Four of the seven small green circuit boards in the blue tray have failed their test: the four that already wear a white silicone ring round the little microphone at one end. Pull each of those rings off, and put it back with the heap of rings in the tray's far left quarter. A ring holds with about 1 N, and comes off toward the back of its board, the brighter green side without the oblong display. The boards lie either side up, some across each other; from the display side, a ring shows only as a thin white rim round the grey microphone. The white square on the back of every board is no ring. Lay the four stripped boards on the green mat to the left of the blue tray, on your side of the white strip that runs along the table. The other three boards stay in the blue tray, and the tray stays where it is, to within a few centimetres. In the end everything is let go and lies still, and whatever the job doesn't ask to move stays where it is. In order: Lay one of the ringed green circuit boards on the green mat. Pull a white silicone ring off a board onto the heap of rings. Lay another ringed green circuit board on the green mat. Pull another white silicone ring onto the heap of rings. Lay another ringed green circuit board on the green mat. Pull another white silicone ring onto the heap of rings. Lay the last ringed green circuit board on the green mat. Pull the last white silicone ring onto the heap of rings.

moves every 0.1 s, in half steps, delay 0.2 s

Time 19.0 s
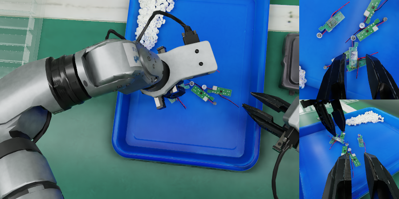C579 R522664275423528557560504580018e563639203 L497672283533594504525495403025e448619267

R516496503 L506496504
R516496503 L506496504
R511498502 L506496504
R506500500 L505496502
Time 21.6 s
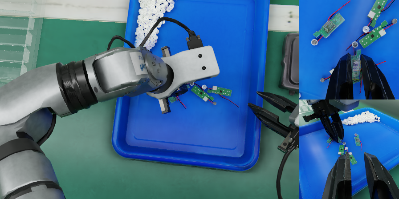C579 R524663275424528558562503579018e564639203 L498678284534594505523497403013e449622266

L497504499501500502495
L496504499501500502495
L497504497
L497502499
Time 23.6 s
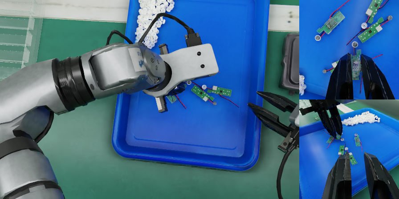C579 R524663276423528558561503579018e564639204 L498674284533595503519496402013e449619267

R489502540501488502500 L524468532502554493490
R484504561501482502500 L534466541502576493490
R482510557500484500500 L528472543504572494490
R488520536497490497500 L520480533503558497490
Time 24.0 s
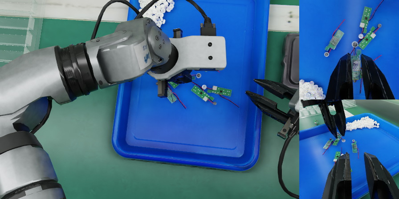C579 R522661282420524555557504582018e562638210 L501669288536593492493494400013e451613270

R485520524497494497500 L517480528502548495490
R480512528499492498500 L519476529502546495490
R475512524499494496500 L519474529504544494490
R473516518 L518472532504542494490
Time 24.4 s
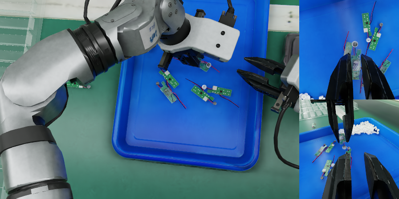C579 R519662289416523550552504585018e557637222 L505667294533592479458494409013e458611272

R480514509 L511476524504526494490
R489506504 L504480518505512496490
R494502502 L502482510
R492502501 L505482509
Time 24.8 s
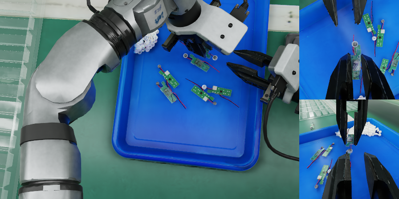C579 R516664292416523549551505586018e554636226 L508665298530591472440495420013e466613273

R494504500 L507482508
R494502500 L507482508
R494500500 L506488504
L504492501
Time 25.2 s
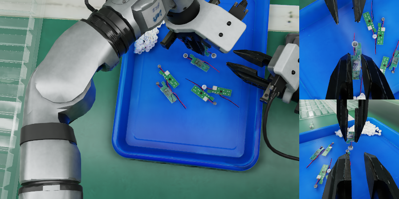C579 R515664292416524548551505586018e554636227 L508665298530591473440496420013e466612273

L503496501
hold
hold
hold
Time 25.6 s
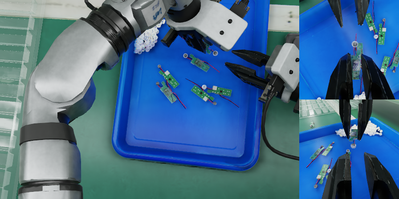C579 R515664292416525548550504586018e553636227 L508663299531591474440497420013e466612273

R486502503
R474504505
R476504504
R483504506
R484504510
R490506508
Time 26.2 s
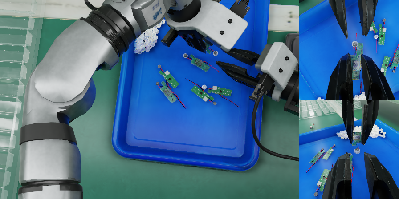C579 R511665293415525547550504587018e552636228 L508663299531591474440497420013e466612273

R496508506
R497506503
R496504501
R498504501
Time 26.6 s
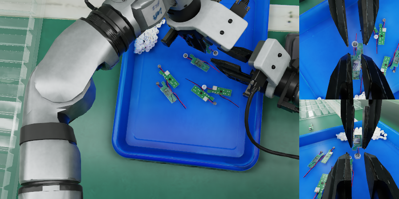C579 R509665294415525547550504587018e550636229 L508663299531591474440497420013e466612273

R498502501500500500495
R500502500500500500495
R500502500500500500494
R500502500500500500495
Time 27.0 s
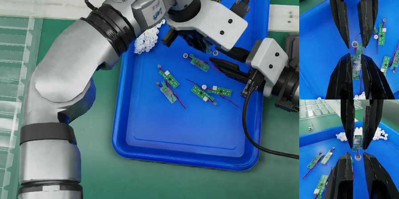C579 R509665294416525547550504587014e550636230 L508663299531591474439497420013e466612273

R502502499500500500495
R499500498500500500495
R499500498500500500495
R499500498500500500495
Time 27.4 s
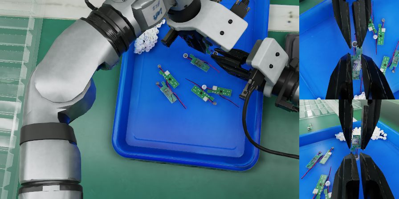C579 R509665295416525548550504586006e550635230 L508663299530591473439497421013e466612273

R499500498500500500495
R499506498500500500506
R502510499
R502510499
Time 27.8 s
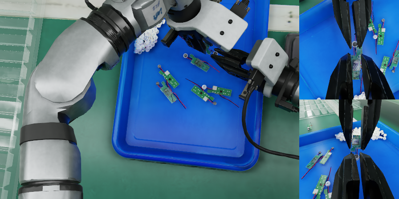C579 R509665295416525548551504586006e550636229 L508663299530591473439497421013e466612273

R502510499
R502510499
R500510500
R500508500
